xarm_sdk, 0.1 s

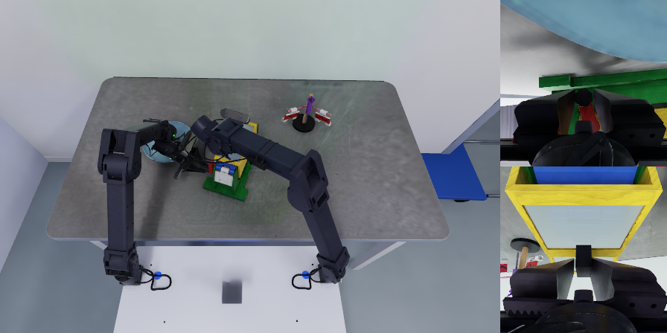R 408 -10 167, 66 -23 -71, 33 94 0, 16. L 368 110 37, -24 -81 -53, 93 -34 9, 20. Camera -166 -34 928, 52 -2 -85, -1 -100 2
right.set_servo_cartesian([408.0, -10.4, 167.3, -180.0, 44.6, 160.8])
right.set_gripper_position(155)
left.set_servo_cartesian([367.5, 110.1, 37.0, 170.1, 57.2, 61.5])
left.set_gripper_position(189)

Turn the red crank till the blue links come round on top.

right.set_servo_cartesian([394.4, -12.3, 140.8, -175.4, 39.0, 165.5])
right.set_gripper_position(7)
left.set_servo_cartesian([397.2, 98.5, 47.8, 162.2, 58.0, 55.8])
left.set_gripper_position(80)
